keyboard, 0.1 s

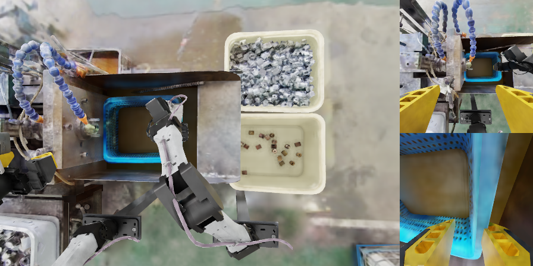R -213 919 -2, -16 98 -7, 99 16 -3, 37. L -464 522 -56, -1 87 50, 100 2 -1, 94. Camera 1022, -13 99 0, 99 13 0

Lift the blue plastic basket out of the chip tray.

R> d3 r21 l1 z15
